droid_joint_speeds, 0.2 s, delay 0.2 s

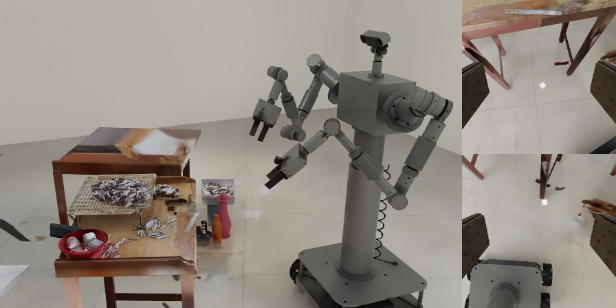R joints 138 -116 -79 -116 -14 130 6, 490 -200 217, 41 2 -91, 7 -100 1, 78. L joints 59 108 -82 -114 -5 90 -8, 607 228 186, 63 -31 -71, -45 -89 -1, 78. Torso joints 167. Base. Camera 1262 1687 872, -30 -89 -34, -95 32 0

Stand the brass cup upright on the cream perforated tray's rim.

[0.00, 0.00, 0.00, 0.00, 0.00, 0.00, 0.00, 0.00, 0.00, 0.00, 0.00, 0.00, 0.00, 0.00, 0.00, 0.00, 0.000, 0.048, -0.006, 0.03]
